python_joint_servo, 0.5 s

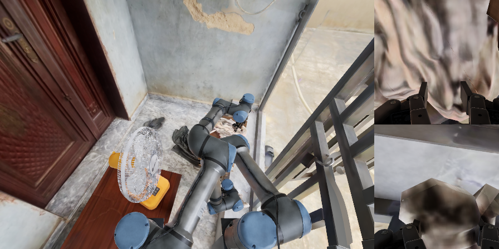R joints -74 -195 -106 22 72 -67, 321 -345 -292, -5 -34 -94, 99 -11 -1, 56. L joints -119 -175 -19 -77 90 -67, 717 -354 95, 0 1 -100, 60 -80 -1, 42. Camera -103 27 1153, 63 0 -77, 0 -100 0
right.servo_j([-1.288, -3.403, -1.845, 0.390, 1.250, -1.174])
right.gripper.move(0.056)
left.servo_j([-2.084, -3.055, -0.329, -1.337, 1.577, -1.174])
left.gripper.move(0.042)

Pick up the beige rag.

right.gripper.move(0.016)
left.servo_j([-2.083, -3.032, -0.331, -1.358, 1.577, -1.173])
left.gripper.move(0.050)
